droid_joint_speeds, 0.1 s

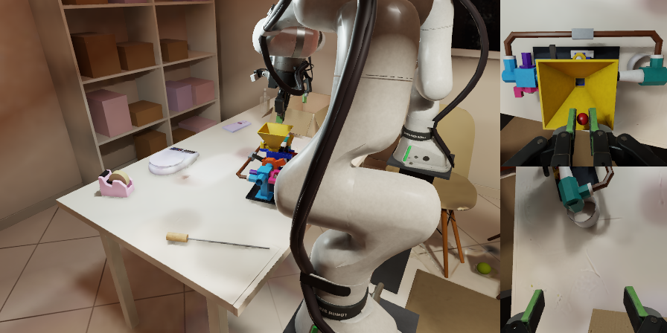R joints 17 10 -13 -119 33 110 -97, 496 -323 206, -27 46 -85, 96 1 -29, 86. L joints -76 13 25 -106 0 119 -64, 392 3 261, 8 5 -100, 25 -97 -2, 13. Camera -104 936 642, 49 -73 -48, -83 -55 -1

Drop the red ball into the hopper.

[0.00, 0.00, 0.00, 0.00, 0.00, 0.00, 0.00, 0.00, 0.06, 0.06, -0.03, -0.16, -0.06, 0.22, 0.09, 1.00]
